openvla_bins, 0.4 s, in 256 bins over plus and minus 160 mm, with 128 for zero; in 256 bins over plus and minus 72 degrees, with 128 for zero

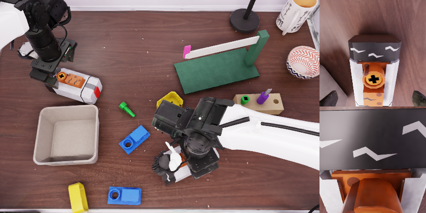R 84 129 659, 1 42 91, -42 -82 39, 74. L -285 -101 739, -1 43 90, 31 -86 41, 93. Camera 723, 0 -43 -90

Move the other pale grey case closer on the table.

104 133 142 129 125 129 88 128 127 128 128 128 128 254
